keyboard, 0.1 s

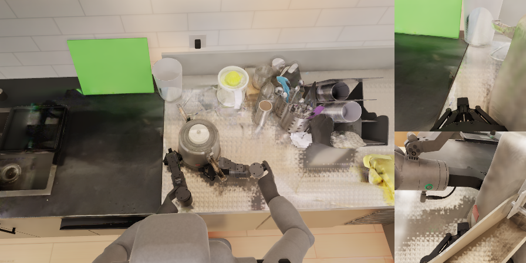R -3 1184 435, -97 23 11, 7 -15 99, 0. L -144 1181 536, -28 19 94, 95 -6 30, 0. Camera 1222, -1 88 47, 100 1 0

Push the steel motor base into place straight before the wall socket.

R> w1 L> d10 r3 w5 e1
